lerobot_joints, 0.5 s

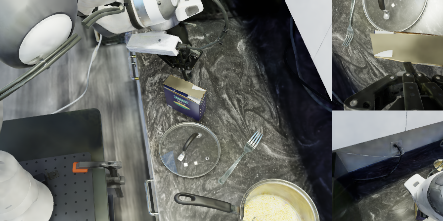R joints -8 16 46 -133 -52 132 25, 448 254 145, 27 -31 -91, -71 57 -40, 0. Camera 286 -337 943, 9 52 -85, 98 -18 0
{"j1.pos": -7.8, "j2.pos": 16.1, "j3.pos": 45.6, "j4.pos": -132.6, "j5.pos": -52.5, "j6.pos": 131.9, "j7.pos": 25.3, "grip.pos": 0}

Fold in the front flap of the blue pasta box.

{"j1.pos": -9.1, "j2.pos": 11.6, "j3.pos": 46.5, "j4.pos": -135.8, "j5.pos": -51.1, "j6.pos": 133.8, "j7.pos": 25.1, "grip.pos": 0}
